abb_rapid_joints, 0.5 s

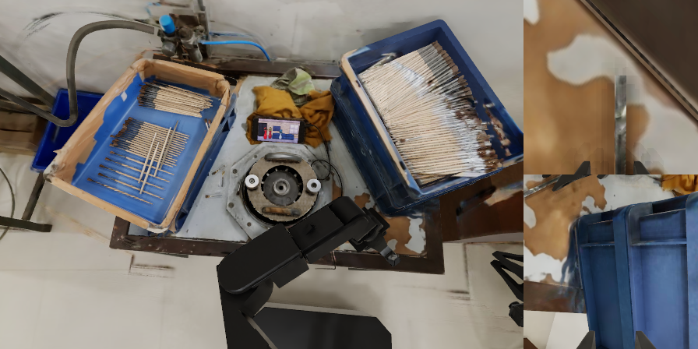R joints -87 61 67 -116 -55 50 50, 512 -180 266, 52 47 -71, 71 22 67, 19. L joints 67 -17 -71 76 8 -72 -12, 571 -20 23, -2 -49 -87, -68 65 -35, 20. Torso joints 100. Base. Camera 457 282 886, 29 2 -96, 9 -100 1
T_ROB_R: MoveAbsJ [-86.9,61.3,66.7,-116.1,-54.5,50.0,50.0], vmax, fine, tool0;
T_ROB_R: g_MoveTo 19.4;
T_ROB_L: MoveAbsJ [66.9,-17.1,-71.0,75.6,7.5,-72.0,-12.4], vmax, fine, tool0;
T_ROB_L: g_MoveTo 20.2;
Set_torso [100.0];
Set_base [0.0,0.0,0.0];

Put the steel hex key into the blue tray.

T_ROB_R: g_MoveTo 20.4;
T_ROB_L: MoveAbsJ [67.6,-18.2,-74.6,76.0,7.1,-68.8,-10.3], vmax, fine, tool0;
T_ROB_L: g_MoveTo 21.1;
